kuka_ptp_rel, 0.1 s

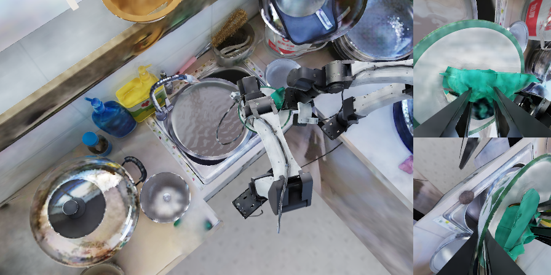R joints 47 69 57 -54 -7 -100, 171 -16 153, 17 37 -91, 50 77 40, 7. L joints -25 75 64 -64 24 -32, 211 60 172, 5 -47 -88, 7 -88 47, 35. Camera 47 451 1167, 21 -17 -96, -63 -77 0

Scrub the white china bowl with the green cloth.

R: PTP_REL {A1 0.10, A2 0.07, A3 0.06, A4 -0.16, A5 -0.09, A6 -0.13}
R: GRIP(0.0)
L: PTP_REL {A1 -1.56, A2 2.19, A3 2.00, A4 0.94, A5 -0.65, A6 -1.35}
L: GRIP(0.0)
